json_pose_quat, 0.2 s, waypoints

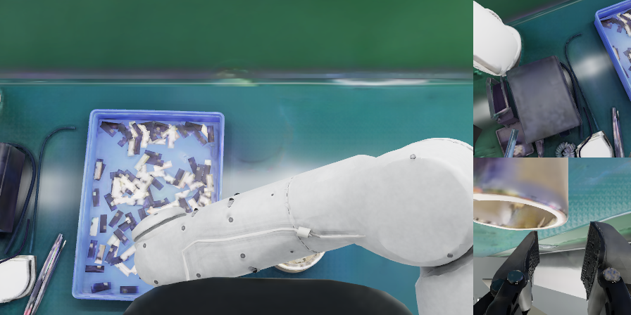R 308 -49 124, 29 -50 -81, 87 50 0, 35. L 354 449 293, 76 -31 -57, -37 -93 2, 120. Camera 181 0 984, 26 0 -97, 0 -100 0
{"right": {"position": [0.308, -0.049, 0.124], "rotation": [0.266, 0.477, 0.824, -0.151], "gripper": 0.035}, "left": {"position": [0.354, 0.449, 0.293], "rotation": [0.094, 0.871, -0.165, 0.452], "gripper": 0.120}}

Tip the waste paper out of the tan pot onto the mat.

{"right": {"position": [0.318, -0.068, 0.108], "rotation": [0.322, 0.465, 0.804, -0.183], "gripper": 0.034}}
